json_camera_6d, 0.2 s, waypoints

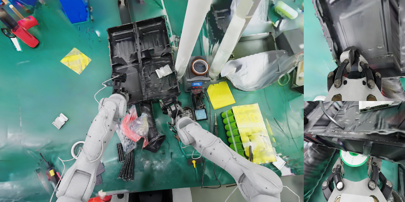R 78 -8 960, -41 -65 64, 88 -45 11, 72. L -145 -46 943, 5 -31 95, 100 9 -2, 0. Camera 972, 0 -25 -97
{"right": {"position": [0.078, -0.008, 0.960], "rotation": [-0.215, -0.612, -0.761, 0.884, -0.453, 0.114], "gripper": 0.072}, "left": {"position": [-0.145, -0.046, 0.943], "rotation": [0.080, -0.947, -0.312, 0.996, 0.092, -0.022], "gripper": 0.000}}

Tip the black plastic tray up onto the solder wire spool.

{"right": {"position": [0.079, -0.028, 0.964], "rotation": [-0.214, -0.611, -0.762, 0.887, -0.449, 0.111], "gripper": 0.031}, "left": {"position": [-0.145, -0.045, 0.944], "rotation": [0.081, -0.948, -0.307, 0.995, 0.093, -0.024], "gripper": 0.000}}
